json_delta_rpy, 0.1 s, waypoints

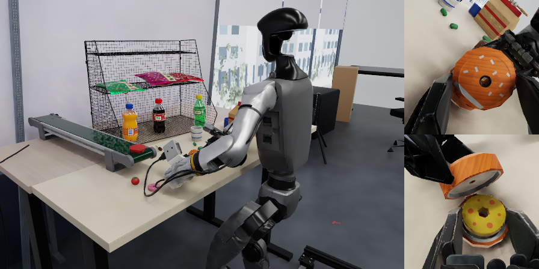R 208 139 26, 30 81 -51, 93 -35 0, 37. L 205 174 44, 37 -93 -6, -69 -32 65, 52. Camera -401 902 443, 59 -75 -32, -78 -62 1

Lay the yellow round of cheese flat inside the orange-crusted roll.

{"right": {"position": {"x": -0.3, "y": 0.5, "z": -0.7}, "rotation": {"roll": 0.2, "pitch": -0.1, "yaw": 0.2}, "grip": 0.59}, "left": {"position": {"x": 0.0, "y": 0.4, "z": 0.8}, "rotation": {"roll": 0.6, "pitch": 0.1, "yaw": 0.0}, "grip": 0.13}}
